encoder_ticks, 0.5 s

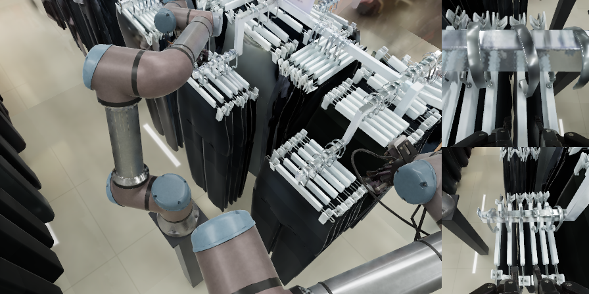R joints 73 -103 98 -76 -63 -289, 417 -116 1322, 0 47 -88, 100 1 0, 21. L joints 130 -72 88 -90 -109 -46, 378 628 1147, -1 -42 -91, -100 1 0, 29. Camera -163 -208 2127, 34 43 -84, 79 -62 0
2873,879,3168,1180,1333,-1244,21,3523,1234,3052,1029,809,1522,29

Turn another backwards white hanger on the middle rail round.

2873,879,3168,1180,1333,-1244,20,3519,1234,3065,1015,808,1519,30
